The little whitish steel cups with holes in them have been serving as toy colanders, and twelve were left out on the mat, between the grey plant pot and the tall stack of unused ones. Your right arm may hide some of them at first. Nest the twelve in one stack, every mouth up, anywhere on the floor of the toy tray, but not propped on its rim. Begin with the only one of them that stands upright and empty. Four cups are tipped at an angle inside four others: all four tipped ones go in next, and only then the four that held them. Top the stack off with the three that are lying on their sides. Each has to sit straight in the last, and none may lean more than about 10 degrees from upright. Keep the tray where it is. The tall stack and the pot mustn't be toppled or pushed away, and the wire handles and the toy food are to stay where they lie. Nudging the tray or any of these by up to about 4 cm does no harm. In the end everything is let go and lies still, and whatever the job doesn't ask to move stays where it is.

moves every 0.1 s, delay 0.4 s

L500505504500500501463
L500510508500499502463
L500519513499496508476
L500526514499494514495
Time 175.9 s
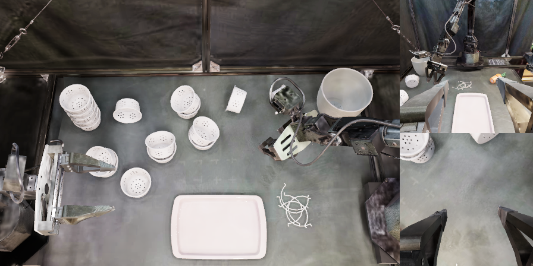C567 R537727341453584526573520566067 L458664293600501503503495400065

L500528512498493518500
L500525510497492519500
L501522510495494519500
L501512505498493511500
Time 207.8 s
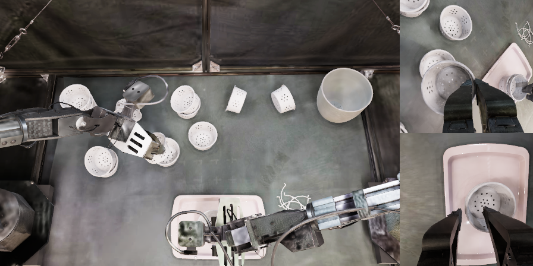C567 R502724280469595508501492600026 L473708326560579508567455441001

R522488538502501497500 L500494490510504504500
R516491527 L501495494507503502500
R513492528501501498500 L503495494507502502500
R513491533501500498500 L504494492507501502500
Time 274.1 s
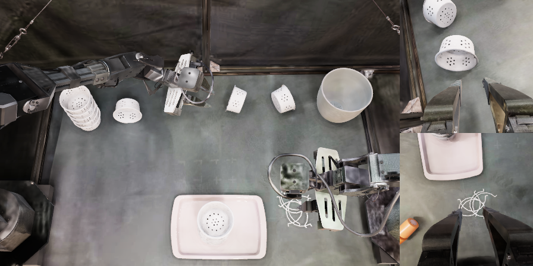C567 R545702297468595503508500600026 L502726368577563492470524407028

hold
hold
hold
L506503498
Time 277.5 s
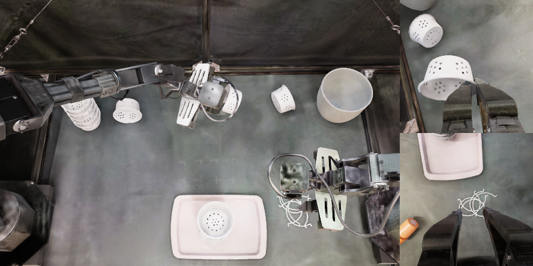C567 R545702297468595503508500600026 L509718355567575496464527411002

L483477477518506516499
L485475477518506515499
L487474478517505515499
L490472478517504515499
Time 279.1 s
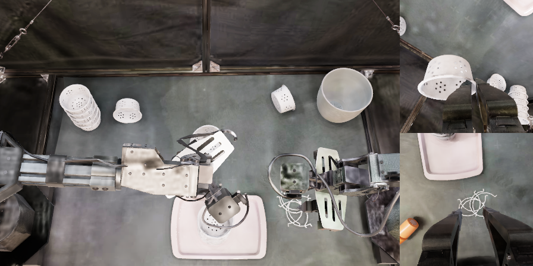C567 R545702297468595503508500600026 L492689317501587550421531448002

L504489481511503511499
L505491482510502508499
L505491482508502507499
L506494483506501505499
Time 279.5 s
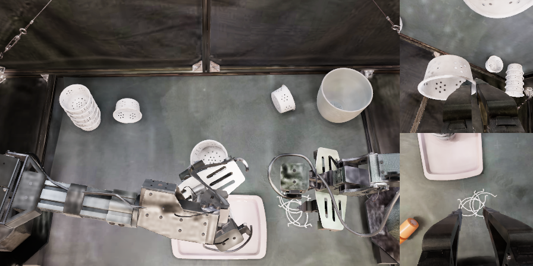C567 R545702297468595503508500600026 L492684309489577562414524455002

L506497485505501503499
L505499491504501502499
L504501494503501501499
L503503495
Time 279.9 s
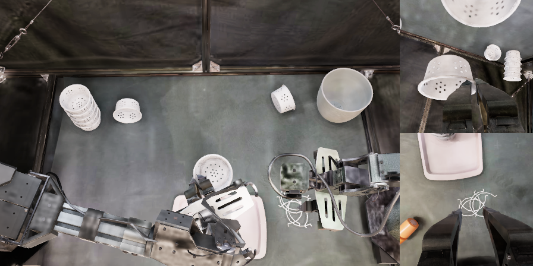C567 R545702297468595503508500600026 L493681301483570569411519459002

L503505495
L503503497
L502504497
L502506498
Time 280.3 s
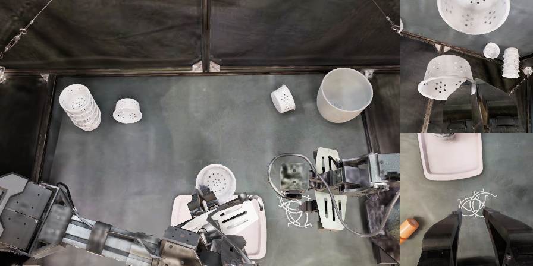C567 R545702297468595503508500600026 L494681297482568571410517460002

L501507498
L501506499
L501504501
L501503501
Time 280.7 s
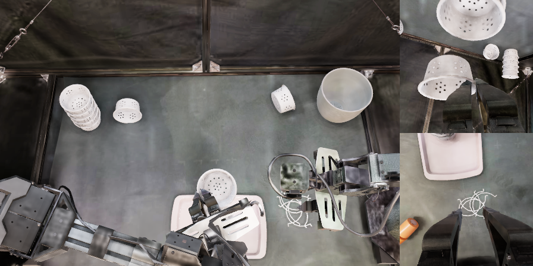C567 R545702297468595503508500600026 L495682295482568571410517461002

L501503501
L501502502
L501502502
L501501502
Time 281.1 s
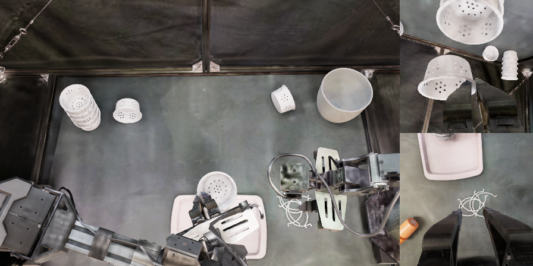C567 R545702297468595503508500600026 L495683294482568571410518460002

L500501502
hold
hold
hold
hold
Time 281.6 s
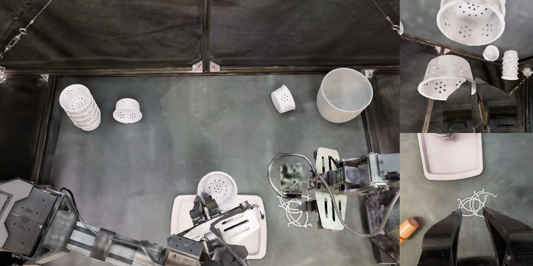C567 R545702297468595503508500600026 L495684295482567572410518461002

L499500494498499502499
L499500488497499503499
L499501480494499504499
L499501474491500505499
L499503477493501504499
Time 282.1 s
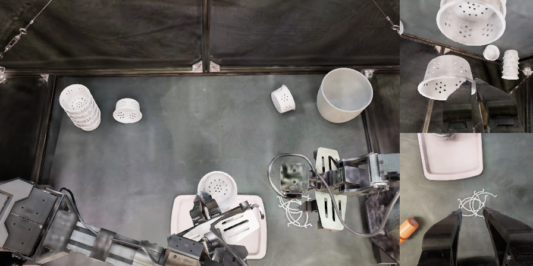C567 R545702297468595503508500600026 L495684295482567572410518461002

L499505481496501502499
L500508487
L500510490
L500509494
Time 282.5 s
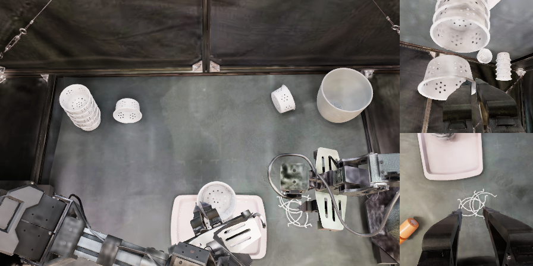C567 R545702297468595503508500600026 L494685289477570568410511458002

L500509495
L500505496
L500503497
L500502498
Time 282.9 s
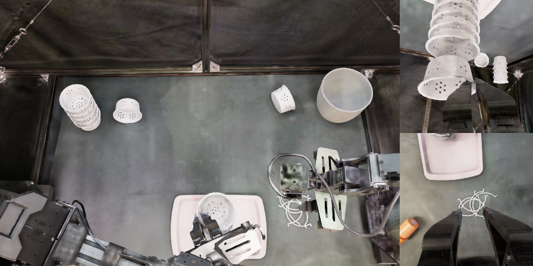C567 R545702297468595503508500600026 L494687285477571566410509458002

L500502498
L500502498
L500501498
L500504496
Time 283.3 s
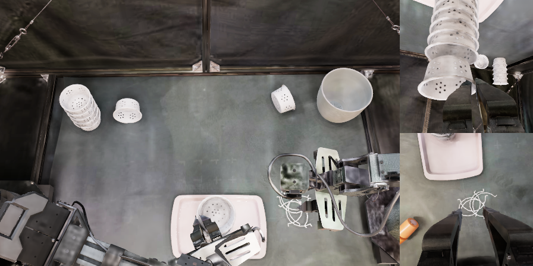C567 R545702297468595503508500600026 L494689284477571566410509458002

L500506496
L500507495499500500499
L500507496498500500499
L500506497494500500499
L499506499490500501499
L500504503486500500499
L500501508483499500499
